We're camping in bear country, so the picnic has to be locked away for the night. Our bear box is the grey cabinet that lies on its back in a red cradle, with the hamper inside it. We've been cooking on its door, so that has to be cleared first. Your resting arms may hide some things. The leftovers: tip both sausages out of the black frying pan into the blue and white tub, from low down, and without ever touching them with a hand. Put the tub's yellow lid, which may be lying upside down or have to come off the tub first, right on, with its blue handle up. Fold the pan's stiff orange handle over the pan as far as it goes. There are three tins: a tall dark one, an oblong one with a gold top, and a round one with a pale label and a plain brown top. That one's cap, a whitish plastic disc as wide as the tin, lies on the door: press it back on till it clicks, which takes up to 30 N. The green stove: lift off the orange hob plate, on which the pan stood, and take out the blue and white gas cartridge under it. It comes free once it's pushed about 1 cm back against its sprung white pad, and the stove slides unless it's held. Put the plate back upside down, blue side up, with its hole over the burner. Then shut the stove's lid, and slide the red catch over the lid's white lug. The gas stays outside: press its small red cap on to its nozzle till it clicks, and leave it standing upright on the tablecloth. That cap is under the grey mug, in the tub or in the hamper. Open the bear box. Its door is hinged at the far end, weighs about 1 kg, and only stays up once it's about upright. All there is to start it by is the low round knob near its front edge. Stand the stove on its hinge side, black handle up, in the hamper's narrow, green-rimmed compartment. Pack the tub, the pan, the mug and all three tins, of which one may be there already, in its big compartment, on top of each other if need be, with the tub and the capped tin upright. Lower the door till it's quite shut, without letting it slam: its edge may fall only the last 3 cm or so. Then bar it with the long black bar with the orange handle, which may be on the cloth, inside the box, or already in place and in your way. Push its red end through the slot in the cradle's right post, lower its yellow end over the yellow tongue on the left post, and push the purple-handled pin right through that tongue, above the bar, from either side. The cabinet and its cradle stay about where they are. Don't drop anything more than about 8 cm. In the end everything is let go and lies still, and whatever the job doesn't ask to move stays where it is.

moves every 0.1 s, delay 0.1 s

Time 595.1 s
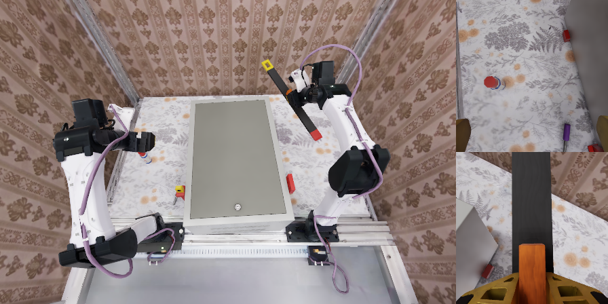C561 R560652400473569567586486549016 L418641339507581558599500487092

R468439447507475501490
R474446455507480501490
R469447448507479501490
R465456448505480502490
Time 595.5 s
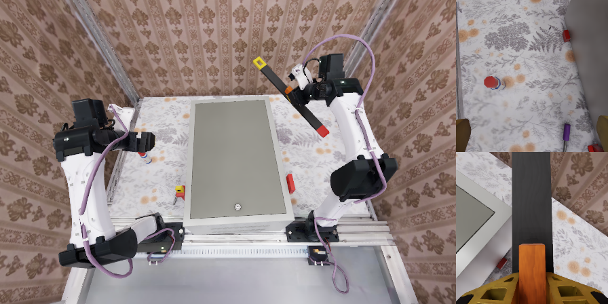C561 R555641392463567564577483562016 L418641339507581558599500487092

R460463444503480502490
R459466442502481502490
R470470453503485503490
R472473454502487503490
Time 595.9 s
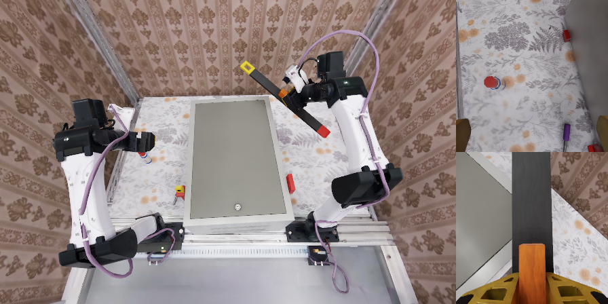C561 R546635381454568558566482573016 L418641339507581558599500487092

R470476452501487503490
R464478447500485503490
R472478455501488503490
R474479454501489503490
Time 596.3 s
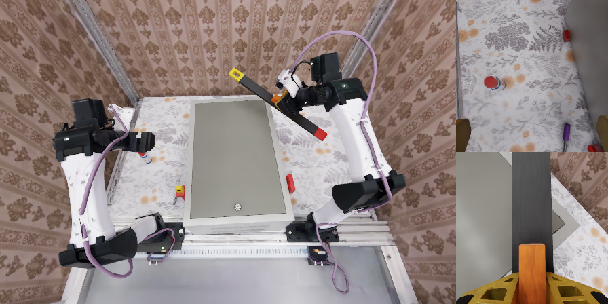C561 R538633372449569552558483580016 L418641339507581558599500487092

R474480452500489503490
R468481446499487503490
R477483454499490503490
R479483454499491503490
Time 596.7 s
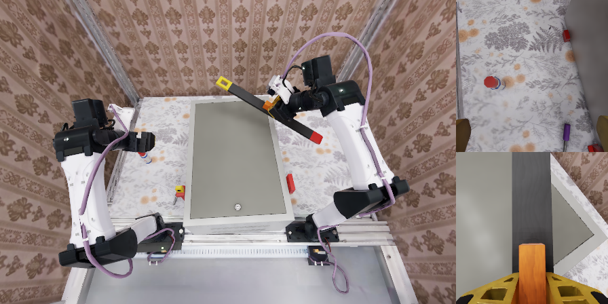C561 R529631363444570545549484586016 L418641339507581558599500487092

R478484453499491502490
R472484447498489502490
R481484456498493503490
R485483457498494503490
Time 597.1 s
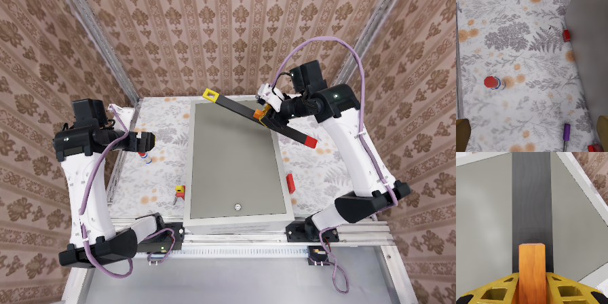C561 R521630353440571536538486591016 L418641339507581558599500487092

R484482456498494503490
R478481450498492502490
R484482457499494503490
R487482458499495503490
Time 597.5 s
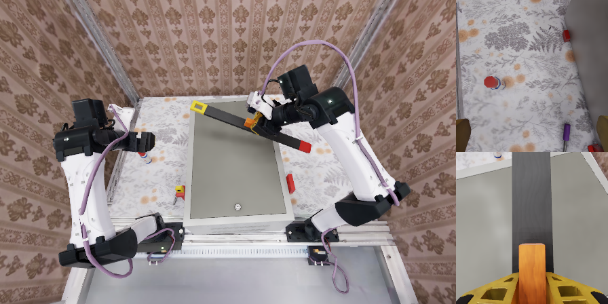C561 R513629343438573529530488595016 L418641339507581558599500487092

R487484457498495502490
R482484452497493502490
R488484460498494503490
R489486462497495502490
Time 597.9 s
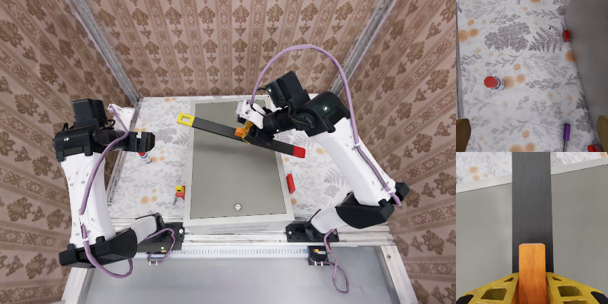C561 R505627333435573522521489597016 L418641339507581558599500487092

R487488461496495502490
R481487454496492502490
R486491464496494501490
R486495467495495501490
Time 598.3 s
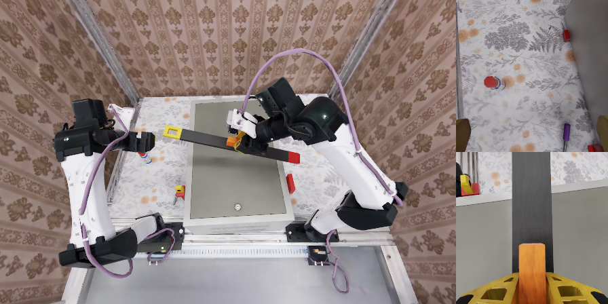C561 R499624323433572515512490599016 L418641339507581558599500487092

R484497467495495500490
R478497460496492501490
R485496468497494501490
R488506473496496500490
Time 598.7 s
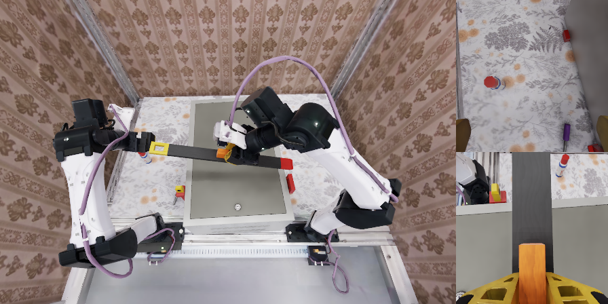C561 R492625313432573507503492600016 L418641339507581558599500487092

R487515476496496499490
R483523474495495498490
R485529477496496497490
R490527485497498499490
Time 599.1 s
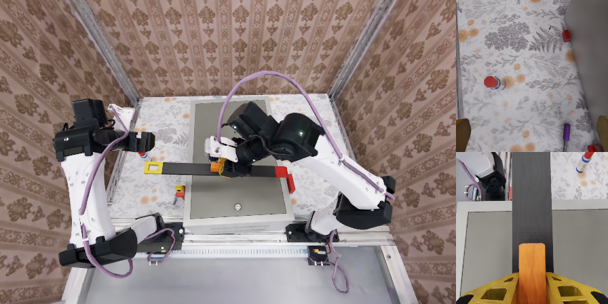C561 R488632306436577500496497600016 L418641339507581558599500487092

R493525490498499500490
R496516492499500501490
R499506492500500504490
R502501492500500505490
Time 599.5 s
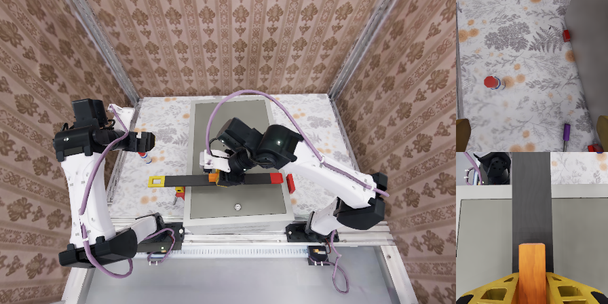C561 R485644304442582496494500600016 L418641339507581558599500487092

R505501492500500505490
R507497492500500506490
R506493492500500506490
R506492493500500506490
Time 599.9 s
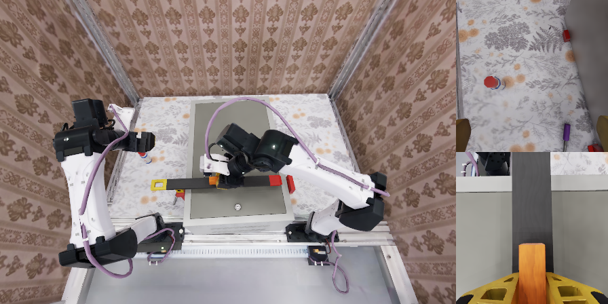C561 R486649304444583495493501600016 L418641339507581558599500487092

R506493493500500506490
R508496492500500505490
R507494492500500505490
R507492492500500505490
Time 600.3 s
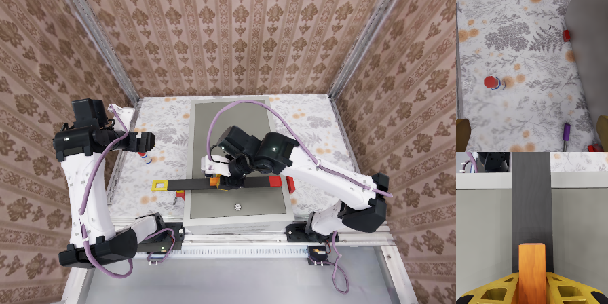C561 R486650304443582496493500600016 L418641339507581558599500487092

R506492492499500504490
R506492492499500504490
R506491492499500504490
R506491492499500504490
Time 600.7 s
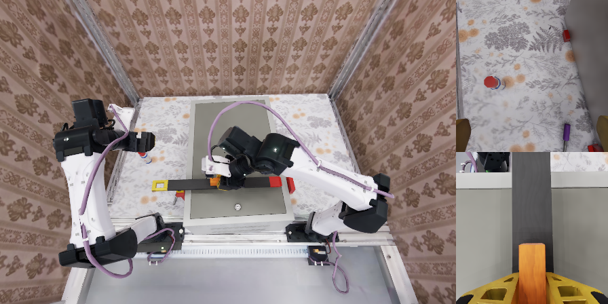C561 R486650303443582496493500600016 L418641339507581558599500487092

R505492493499500504490
R503493495499500503490
R500496496
R498499498
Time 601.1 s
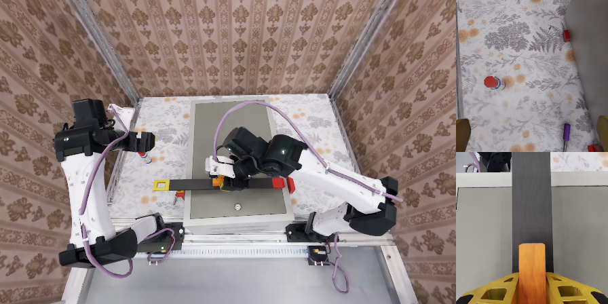C561 R488648302440580497494499600016 L418641339507581558599500487092

R498500499
hold
hold
hold
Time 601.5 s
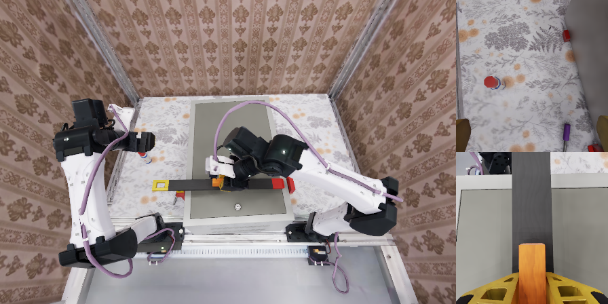C561 R488648302440580496494501600016 L418641339507581558599500487092

hold
R501502501
R502503500500500501490
R505505500
R508506500
R510501501
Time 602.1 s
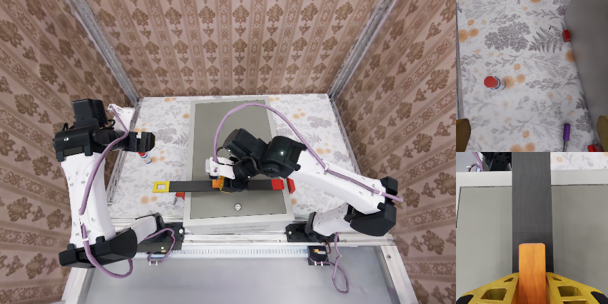C561 R488650301440580495494502600016 L418641339507581558599500487092

R511498502502500502490
R511497502502499502490
R511498501
R511499501
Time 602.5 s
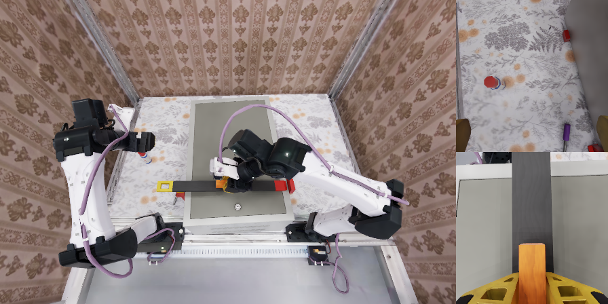C561 R491650302439579495495502600016 L418641339507581558599500487092

R512499501
R513500501
R515502501
R513502500
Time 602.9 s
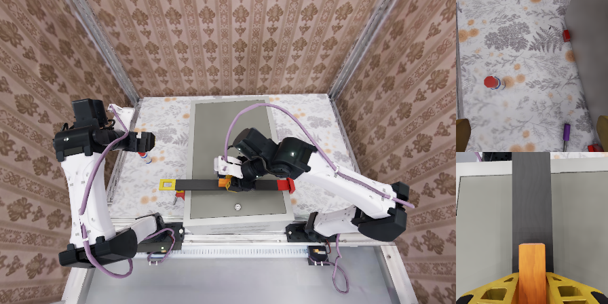C561 R493650302438578496495502600016 L418641339507581558599500487092

R515504499501498498490
R517508501501499496490
R519510501501499495490
R521512501501499494490
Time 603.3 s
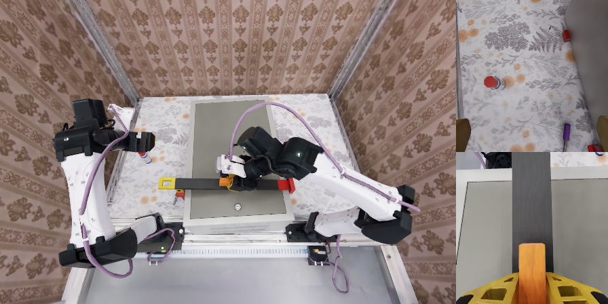C561 R494647302434575495494501600016 L418641339507581558599500487092

R523515501501499493490
R522517502501499491490
R521519502501500490490
R520521502501500488490
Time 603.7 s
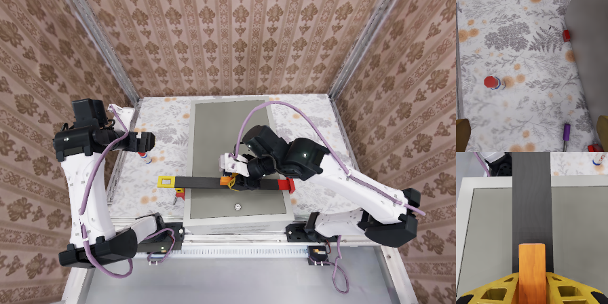C561 R494645302431572495494501600016 L418641339507581558599500487092

R520522502501500488490
R520522502501500488490
R520522502501500488490
R519520502501500489490
R519520502501500489490
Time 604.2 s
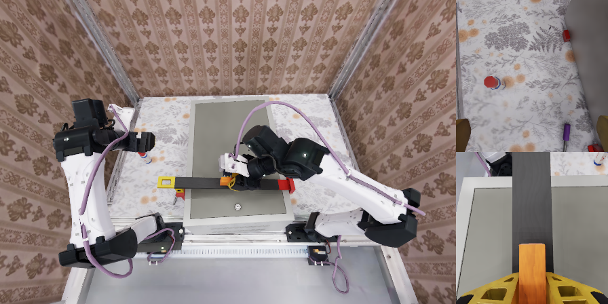C561 R494645302431572494493501600016 L418641339507581558599500487092

R519520502502500489490
R519519502502500489490
R519519503502500489490
R519519503502500489490
R519519503502500489490
R519519502502500489490
R519519502502500489490
R519519503502500489490
R519519503502500489490
R500500500500500500490
hold
R502502500
R502502501
R500503501500501497490
R497504501501501496490
R494506501501502494490
R491508502501502493490
R491506503501502493490
R491503502501502494490
R490500501501501496490
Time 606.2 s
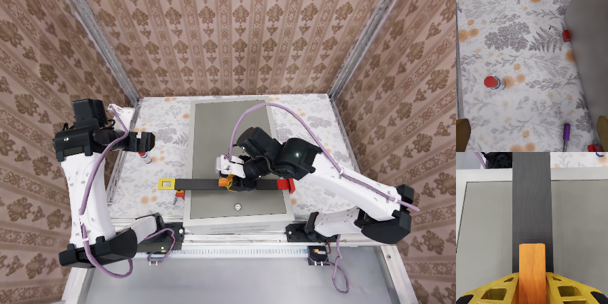C561 R493648302435576495494501600016 L418641339507581558599500487092

R490500500501501496490
R492500500500502496490
R492500500500502496490
R492500500500502496490
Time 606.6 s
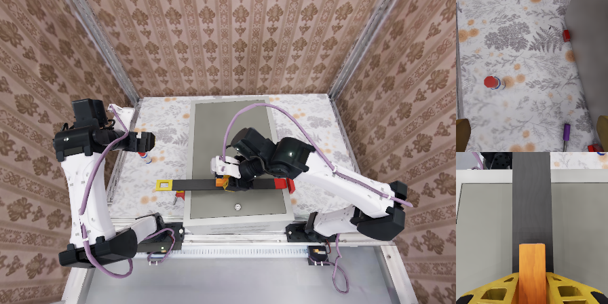C561 R491649302437577496493500600016 L418641339507581558599500487092

R494500500500501497490
R495499500500501497490
R497499500
R497498499
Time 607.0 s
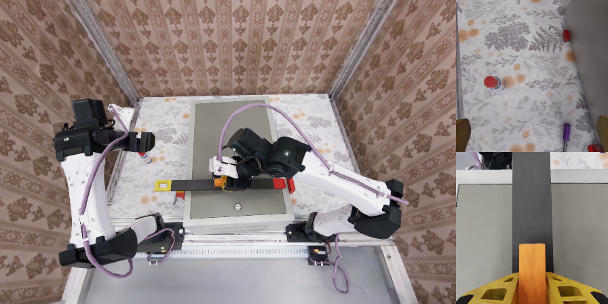C561 R490650303438578496493500600016 L418641339507581558599500487092

R497498499
R497498499
R498499499
hold
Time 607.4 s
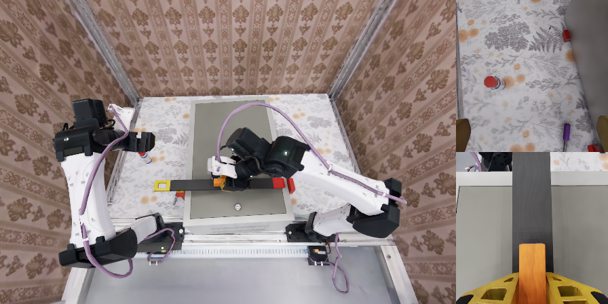C561 R489649302439579496493499600016 L418641339507581558599500487092

hold
hold
hold
hold
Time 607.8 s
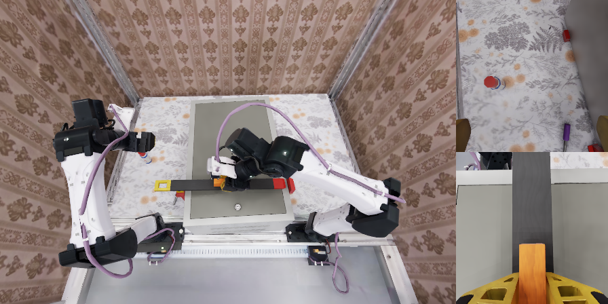C561 R489649302440580497494500600016 L418641339507581558599500487092

R500498500
R500497500500500502490
R503498500
R506500500
R508500500
R511500500
R513500499
R515499499
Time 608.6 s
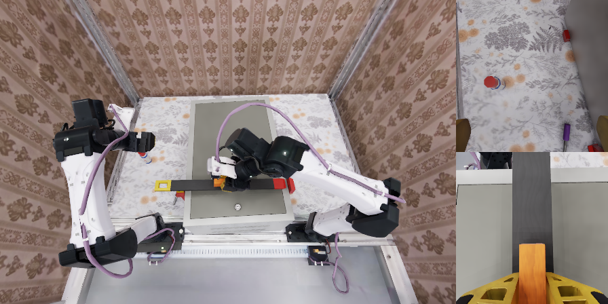C561 R489649302440580497495500600016 L418641339507581558599500487092

R516499499
R516499498
R517501497500497502490
R517502496500497502490
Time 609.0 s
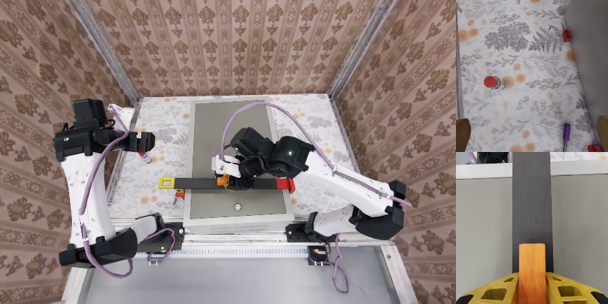C561 R492649303439580498497500600016 L418641339507581558599500487092

R515502496500496501490
R514501495500496502490
R515502496500497501490
R516503496500497501490
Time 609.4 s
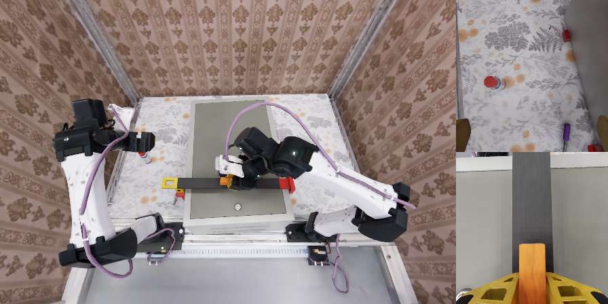C561 R495650304439580498496500600016 L418641339507581558599500487092

R515502495500497502490
R515502495500497502490
R512502495499497502490
R509501495499497502490
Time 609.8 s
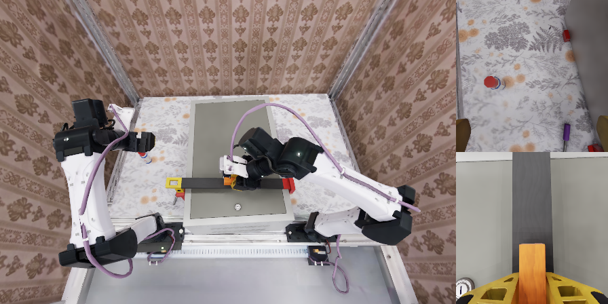C561 R497650304439580499497499600016 L418641339507581558599500487092

R507501495499496501490
R507501494499496501490
R507501494499496501490
R506501495499497502490
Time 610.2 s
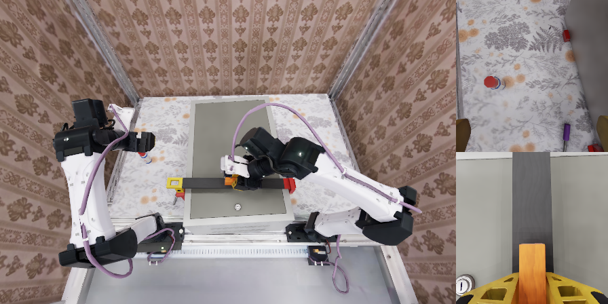C561 R498650304440580499497499600016 L418641339507581558599500487092

R505501495499497502490
R503499497
R500498498
hold
